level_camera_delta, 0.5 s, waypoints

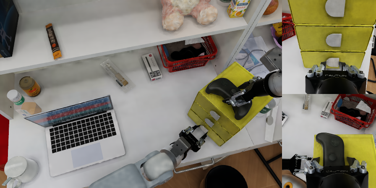R 308 678 349, -26 92 31, 76 -1 65, 78. L 252 880 291, 67 47 58, 66 0 -76, 37. Camera 922, 0 89 46, 100 0 0

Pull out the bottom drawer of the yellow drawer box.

R491517506509500509503 L500500500500500500463
